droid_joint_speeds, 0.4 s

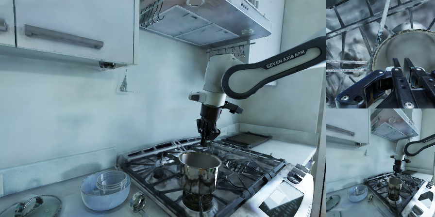R joints 24 -3 12 -115 -8 123 -50, 493 327 202, 21 1 -98, -98 1 -21, 12. Camera -55 714 401, 93 -35 -10, -35 -94 3

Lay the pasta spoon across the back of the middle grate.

[-0.12, -0.14, -0.19, -0.24, 0.33, 0.21, -0.23, 0.55]
